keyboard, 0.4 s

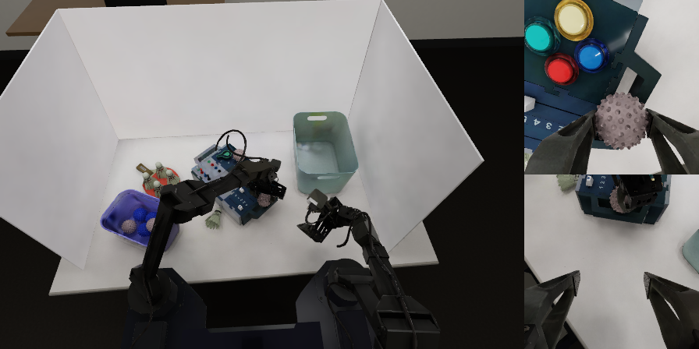R 148 854 392, -53 77 37, 57 0 82, 70. L 12 947 517, 1 100 1, 91 -1 -40, 46. Camera 1054, 0 83 55, 100 0 0

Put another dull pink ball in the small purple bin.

L> a63 r49 s11 x14
